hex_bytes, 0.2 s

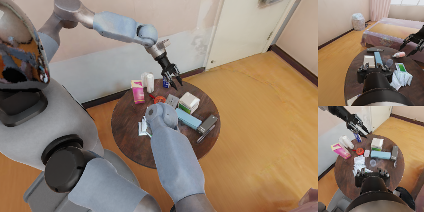R 30 737 453, 8 87 48, 89 15 -42, 60. L 98 720 663, 52 71 -47, -67 0 -75, 41. Camera 870, -1 80 60, 100 1 0

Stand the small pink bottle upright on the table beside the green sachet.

6389CA7C888C71C8815628387FF6FB800800800538
